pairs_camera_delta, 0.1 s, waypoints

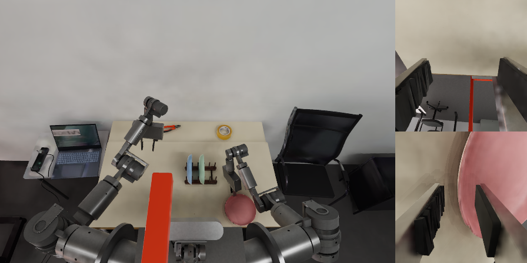R 227 388 1469, 16 87 47, 32 40 -86, 26. L -288 96 1338, -14 82 55, 99 11 9, 56. Camera 1478, 2 -56 -83

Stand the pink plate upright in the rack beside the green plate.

R: position x=+2 y=+8 z=+4 rotation rx=-0.3 ry=+0.0 rz=+0.1 grip=+1 | L: position x=+0 y=+0 z=+0 rotation rx=+0.1 ry=-0.3 rz=-0.2 grip=-1
